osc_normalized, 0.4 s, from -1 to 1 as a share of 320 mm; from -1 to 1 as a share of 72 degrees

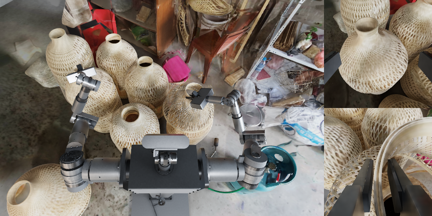R 520 -182 720, 48 65 -59, 81 -59 2, 14. L 599 500 874, 70 33 -64, 43 -90 1, 80. Camera -142 29 1736, 49 -2 -87, -1 -100 2

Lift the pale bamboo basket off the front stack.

[-0.067, 0.061, 0.245, 0.004, 0.011, 0.152, 1.00, 0.000, 0.000, 0.000, 0.000, 0.000, 0.000, -1.00]
